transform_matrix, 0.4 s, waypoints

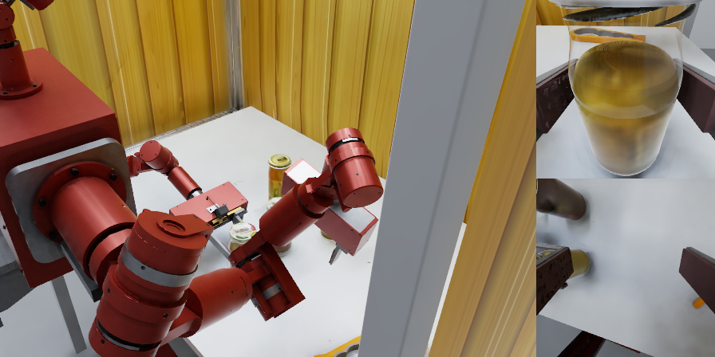R 378 -242 181, 18 32 -93, 18 -94 -29, 81. L 321 -89 77, 6 -97 -25, -100 -7 1, 63. Camera -122 -747 815, 50 65 -57, 79 -61 0
right matrix: 0.966 0.183 0.185 0.378 0.116 -0.939 0.324 -0.242 0.233 -0.291 -0.928 0.181; gripper: 0.081
left matrix: 0.025 -0.998 0.065 0.321 -0.253 -0.069 -0.965 -0.089 0.967 0.008 -0.254 0.077; gripper: 0.063

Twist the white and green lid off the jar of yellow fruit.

right matrix: 0.871 0.436 0.226 0.391 0.375 -0.888 0.265 -0.151 0.316 -0.146 -0.937 0.213
left matrix: 0.026 -0.997 0.066 0.321 -0.254 -0.071 -0.965 -0.089 0.967 0.008 -0.255 0.077; gripper: 0.022
